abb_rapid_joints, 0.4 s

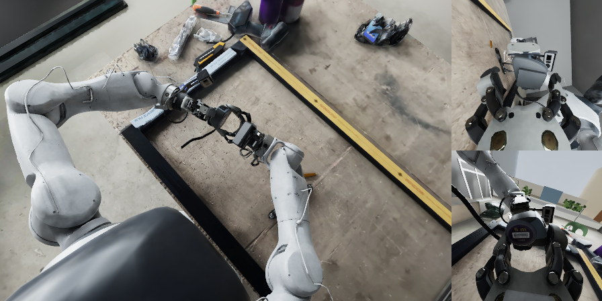R joints -15 -97 -1 -35 -59 -44 -52, 427 247 225, -23 96 18, 94 17 28, 69. L joints 32 -13 -10 -90 -72 -45 -49, 418 250 223, 37 -93 4, -27 -6 96, 93. Camera 207 -10 945, 21 22 -95, 73 -68 0
T_ROB_R: MoveAbsJ [-14.9,-96.5,-0.6,-35.1,-59.1,-43.6,-52.0], vmax, fine, tool0;
T_ROB_R: g_MoveTo 69.3;
T_ROB_L: MoveAbsJ [31.7,-12.7,-10.4,-89.8,-72.4,-45.0,-49.3], vmax, fine, tool0;
T_ROB_L: g_MoveTo 92.6;

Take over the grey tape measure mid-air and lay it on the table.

T_ROB_R: MoveAbsJ [-14.9,-96.5,-0.6,-35.0,-59.1,-43.7,-52.0], vmax, fine, tool0;
T_ROB_R: g_MoveTo 28.4;
T_ROB_L: MoveAbsJ [33.9,-13.1,-13.4,-90.4,-71.3,-44.1,-48.6], vmax, fine, tool0;
T_ROB_L: g_MoveTo 51.0;
